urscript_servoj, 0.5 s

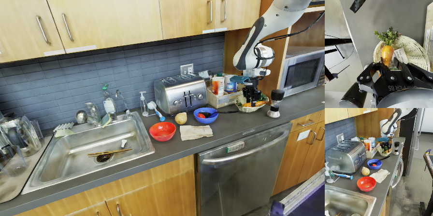R joints -10 32 -14 -114 9 136 80, 524 -230 51, -14 5 -99, 93 -34 -14, 44. Camera -24 598 493, 83 -37 -42, -46 -88 -12
servoj([-0.1829, 0.5515, -0.2362, -1.9816, 0.1528, 2.3691, 1.4022])
rq_move(127)

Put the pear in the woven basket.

servoj([-0.1609, 0.4476, -0.2472, -2.0090, 0.1208, 2.3063, 1.4112])
rq_move(129)
